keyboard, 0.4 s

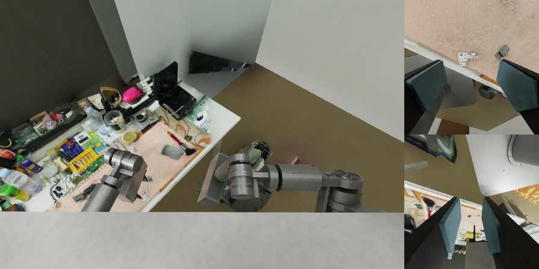R 12 690 233, -29 95 9, -31 -1 -95, 25. L -250 790 263, 4 100 0, 19 0 98, 66. Base. Camera 875, 1 83 56, 100 -1 0

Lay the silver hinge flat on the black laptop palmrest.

L> d3 f56 s8 e1 x1
